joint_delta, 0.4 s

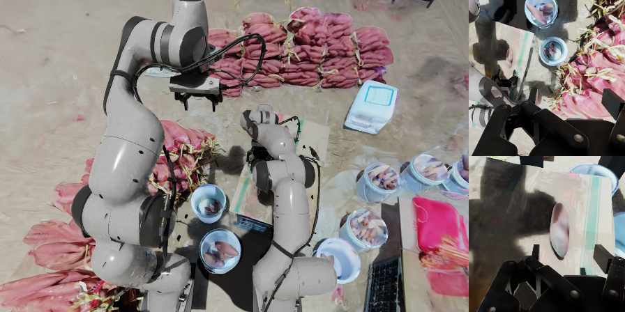R joints 4 64 1 -59 5 77 5, 550 -157 377, -73 3 -68, 4 100 0, 80. L joints -4 -2 -10 -78 -2 72 -15, 473 99 918, -8 0 -100, 0 100 0, 89. Camera -106 -26 1547, 54 0 -84, 4 -100 2

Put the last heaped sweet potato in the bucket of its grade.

R497466502421504545502500
